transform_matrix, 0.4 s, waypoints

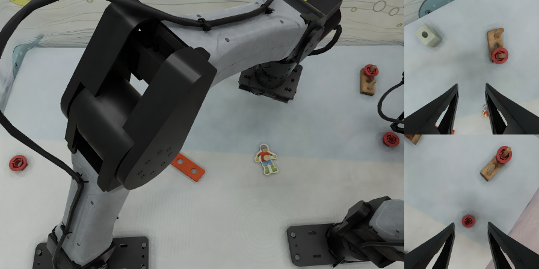R 217 -391 78, 25 10 -96, 45 -89 3, 57. L 305 -112 68, 22 -8 -97, -39 -92 -1, 48. Camera -8 50 574, 40 -5 -92, -7 -100 3
right matrix: 0.855 0.452 0.254 0.217 0.441 -0.892 0.101 -0.391 0.272 0.026 -0.962 0.078; gripper: 0.057
left matrix: 0.895 -0.386 0.222 0.305 -0.377 -0.922 -0.082 -0.112 0.237 -0.010 -0.972 0.068; gripper: 0.048

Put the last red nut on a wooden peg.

right matrix: 0.874 0.406 0.268 0.204 0.407 -0.912 0.055 -0.394 0.267 0.061 -0.962 0.070; gripper: 0.058
left matrix: 0.902 -0.342 0.264 0.308 -0.329 -0.940 -0.092 -0.092 0.280 -0.004 -0.960 0.085
